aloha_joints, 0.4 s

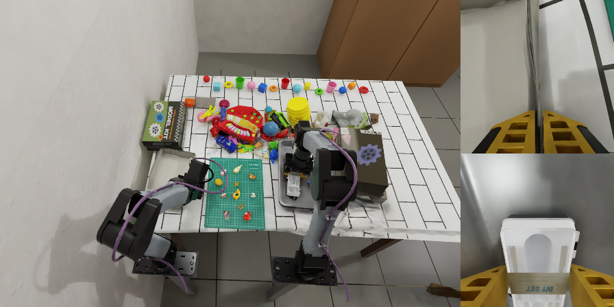R joints 1 114 78 -54 0 7, 358 -221 22, -1 0 -100, -10 -99 0, 46. L joints -21 80 29 -12 -23 -4, 282 190 23, 53 21 -82, -10 -95 -30, 2. Camera -177 14 946, 55 2 -83, 6 -100 1
[-0.364, 1.390, 0.506, -0.211, -0.394, -0.075, 0.02, 0.023, 1.992, 1.360, -0.949, -0.003, 0.126, 0.49]

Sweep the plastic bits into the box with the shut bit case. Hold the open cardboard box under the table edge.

[-0.386, 1.309, 0.568, -0.368, -0.393, -0.111, 0.01, 0.022, 1.961, 1.431, -1.060, -0.007, 0.124, 0.00]
